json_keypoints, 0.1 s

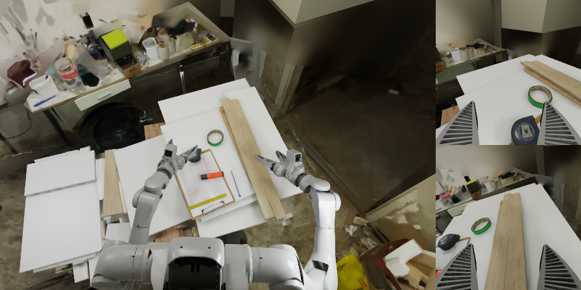R 533 -282 133, 74 45 -50, 34 -89 -31, 118. L 575 119 140, 87 -23 -44, -26 -97 0, 118. Camera -87 -45 1257, 51 0 -86, 2 -100 1
{"right": {"points": [444.3, -336.2, 193.9, 509.3, -220.4, 154.6, 555.8, -343.6, 112.1]}, "left": {"points": [471.3, 146.5, 193.3, 557.6, 51.9, 140.4, 593.0, 185.7, 140.1]}}

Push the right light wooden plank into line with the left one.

{"right": {"points": [445.0, -338.1, 196.1, 510.3, -221.9, 157.3, 557.2, -346.6, 114.8]}, "left": {"points": [471.2, 146.4, 193.4, 557.4, 51.1, 140.5, 593.2, 186.4, 140.2]}}
